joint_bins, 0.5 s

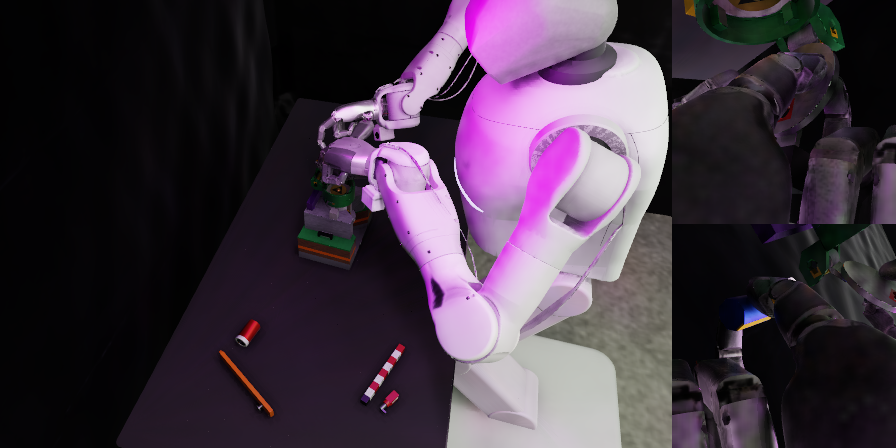R joints 86 -57 -25 108 -69 -44 -12, 473 -99 180, 34 70 -63, -94 29 -19, 15, tips -45 -82 197, -44 -104 196, -28 -77 98, -6 -78 91, 12 -85 82. L joints 34 -38 40 124 -143 28 -37, 444 31 223, 51 -16 -84, 85 -3 52, 4, tips -41 90 190, -42 101 190, -26 79 99, -6 81 93, 13 87 83. Camera 227 890 994, 16 -67 -72, -97 -22 0

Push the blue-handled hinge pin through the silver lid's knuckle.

131 127 128 129 130 136 128 0 128 128 128 128 128 128 128 128 128 128 128 128 128 128 128 127 130 127 126 126 125 125 0 128 128 128 128 128 128 128 128 128 128 128 128 128 128 128
